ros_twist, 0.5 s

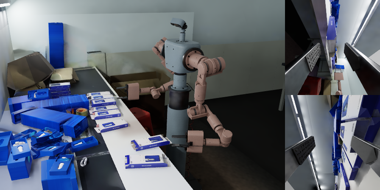R 415 -333 113, 100 -3 1, 1 0 -100, 81. L 248 416 17, 91 -41 0, 0 -1 100, 54. Camera 944 1739 874, -32 -88 -34, -94 34 0

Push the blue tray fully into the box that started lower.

right_twist: {linear: {x: 0.000, y: 0.000, z: 0.000}, angular: {x: 0.00, y: 0.00, z: 0.00}}
right_gripper: {position: 0.082}
left_twist: {linear: {x: 0.049, y: -0.017, z: -0.004}, angular: {x: 0.00, y: 0.00, z: 0.00}}
left_gripper: {position: 0.052}
